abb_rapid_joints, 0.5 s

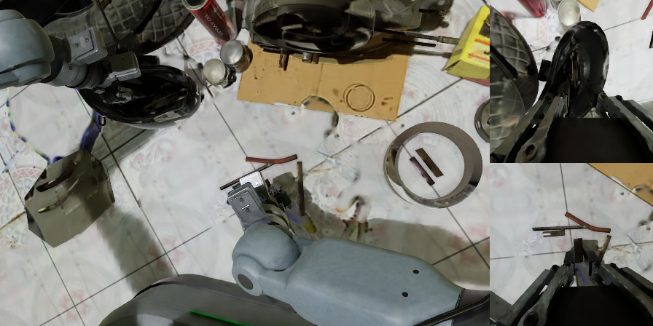R joints -19 60 -79 100 91 -18 50, 278 -12 61, 27 19 -94, 57 -82 0, 17. L joints -26 -47 110 -81 -64 28 22, 458 285 144, 4 -10 -99, -91 -42 0, 30. Camera 334 -150 864, 0 24 -97, 14 -96 -24
T_ROB_R: MoveAbsJ [-19.1,59.7,-79.4,99.8,91.1,-17.8,50.0], vmax, fine, tool0;
T_ROB_R: g_MoveTo 16.9;
T_ROB_L: MoveAbsJ [-26.4,-46.9,109.7,-80.8,-63.6,28.3,21.9], vmax, fine, tool0;
T_ROB_L: g_MoveTo 29.9;

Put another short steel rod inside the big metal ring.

T_ROB_R: MoveAbsJ [-15.3,53.3,-80.0,103.0,91.1,-21.2,46.0], vmax, fine, tool0;
T_ROB_R: g_MoveTo 0.0;
T_ROB_L: MoveAbsJ [-25.8,-44.9,108.5,-86.2,-65.8,28.8,16.5], vmax, fine, tool0;
T_ROB_L: g_MoveTo 30.3;
